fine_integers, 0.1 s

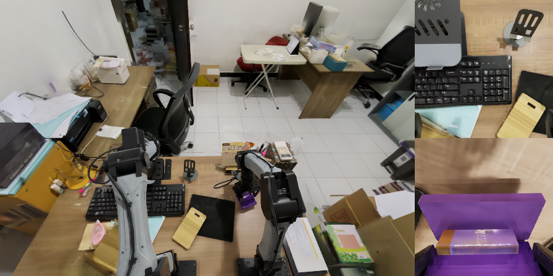R 271 -163 56, -31 -12 -94, 36 -93 0, 76. L 270 228 310, 45 1 -89, 2 -100 0, 98. Camera -63 52 849, 68 -3 -74, -3 -100 1
27051,-16322,5558,29885,5514,-5048,7647,26967,22821,31022,-30474,-222,-7313,9820

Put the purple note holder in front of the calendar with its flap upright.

27861,-16011,5669,29303,7313,-4941,3478,26968,22821,31030,-30473,-221,-7317,9820
